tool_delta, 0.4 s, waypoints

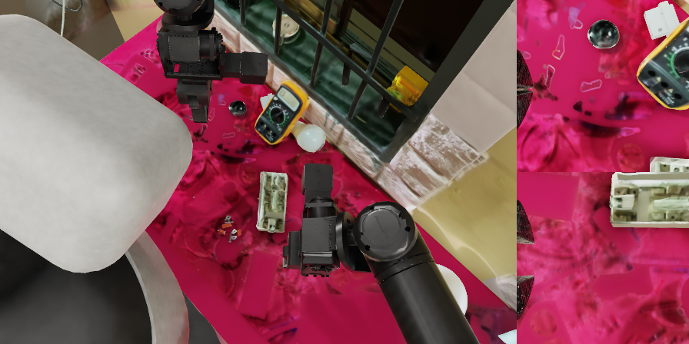R 89 868 132, 1 100 0, 100 -1 -6, 29. L -115 842 435, 0 100 -1, -5 -1 -100, 1. Camera 939, 0 94 35, 100 0 0

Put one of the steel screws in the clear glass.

R565393512501500512499 L445345473501501544499
